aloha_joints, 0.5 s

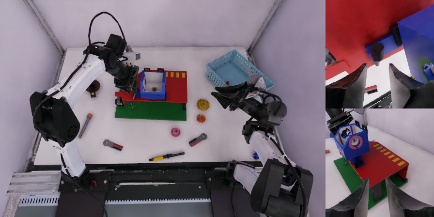R joints -18 64 22 62 -69 19, 291 -233 253, 61 78 13, 79 -61 -1, 25. L joints -21 112 102 -62 17 -3, 362 108 160, 18 -40 -90, -39 -87 31, 31. Camera -89 -10 837, 47 -2 -88, -2 -100 1
[-0.367, 1.950, 1.782, -1.081, 0.305, -0.052, 0.36, -0.323, 1.121, 0.379, 1.081, -1.210, 0.334, 0.29]

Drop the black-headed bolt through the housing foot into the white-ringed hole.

[-0.380, 1.944, 1.711, -0.936, 0.288, -0.050, 0.35, -0.323, 1.121, 0.379, 1.081, -1.210, 0.334, 0.29]
